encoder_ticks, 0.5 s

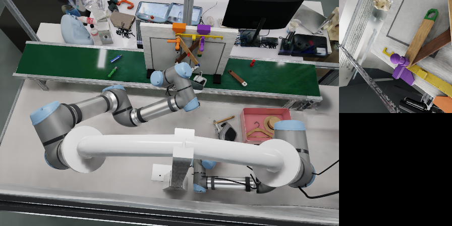R joints 1 -54 82 52 -38 50, 402 -284 46, 68 44 -59, 54 -84 1, 27, tips -36 107 200, -34 151 201, -24 122 123, -46 121 109, -64 115 91. L joints -39 -167 -90 81 111 -101, 607 -94 419, 98 -13 -17, -22 -59 -78, 33, tips 40 106 197, 36 154 198, 26 121 119, 47 120 105, 66 113 87. Camera -203 24 1623, 40 3 -92, 8 -100 0
2061,1436,2984,2635,1613,2622,27,-36,107,200,-34,151,201,-24,122,123,-46,121,109,-64,115,91,1599,142,1023,2969,3309,894,33,40,106,197,36,154,198,26,121,119,47,120,105,66,113,87

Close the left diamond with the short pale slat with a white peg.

2066,1446,2957,2657,1613,2619,34,-36,108,200,-34,151,201,-24,122,123,-46,121,109,-64,115,91,1599,142,1023,2969,3309,894,37,40,106,197,36,153,198,26,121,119,47,120,105,66,113,87
